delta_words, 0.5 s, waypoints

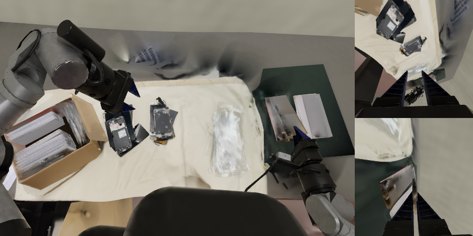R 434 768 227, -8 35 93, -1 -94 35, 9. L -134 619 273, 31 95 9, 34 -20 92, 40. Camera 871, 0 94 33, 100 0 0

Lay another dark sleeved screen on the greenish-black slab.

R right 1 down 1 away 1 tipnear 1 open 41 L right 0 close 1
